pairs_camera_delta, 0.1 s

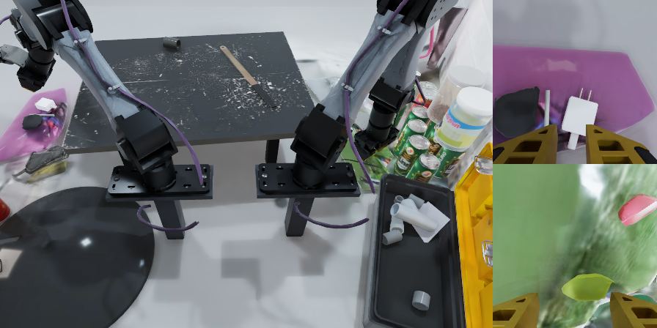R 361 -35 970, 12 57 81, 84 -49 22, 44. L -633 -237 985, -62 40 68, 6 -83 55, 15. Camera 770, 2 -64 -77

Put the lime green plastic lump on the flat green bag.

R: position x=-8 y=-24 z=-42 rotation rx=-1.2 ry=-1.2 rz=+1.0 grip=+1 | L: position x=+0 y=+0 z=+0 rotation rx=-0.1 ry=+0.0 rz=+0.1 grip=-1
